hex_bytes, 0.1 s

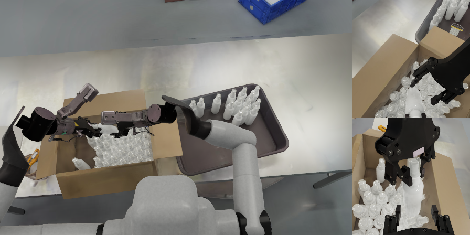R -249 921 414, -77 62 12, -8 -29 95, 55. L -308 889 394, 34 87 35, 72 0 -70, 22. Camera 1206, -1 90 44, 100 1 0

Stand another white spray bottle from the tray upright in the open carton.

7338726E37528BD87F32972A75279182C7CA7ADFFF
